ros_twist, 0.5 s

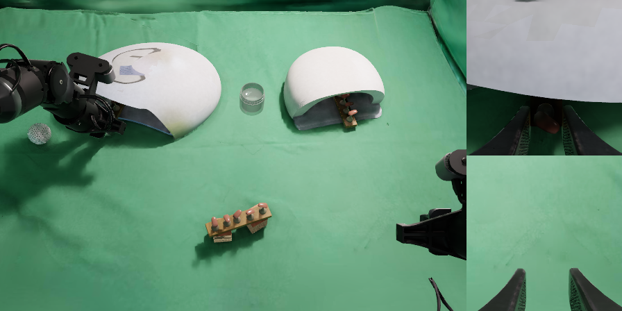R 200 -286 152, 49 -2 -87, -1 -100 1, 29. L 447 228 27, 34 -12 -93, -35 -94 -1, 22. Camera -1 -13 681, 50 0 -86, -1 -100 0

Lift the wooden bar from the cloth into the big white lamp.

right_twist: {linear: {x: 0.000, y: 0.000, z: 0.000}, angular: {x: 0.00, y: 0.00, z: 0.00}}
right_gripper: {position: 0.030}
left_twist: {linear: {x: 0.016, y: -0.006, z: -0.009}, angular: {x: 0.00, y: 0.00, z: 0.00}}
left_gripper: {position: 0.000}
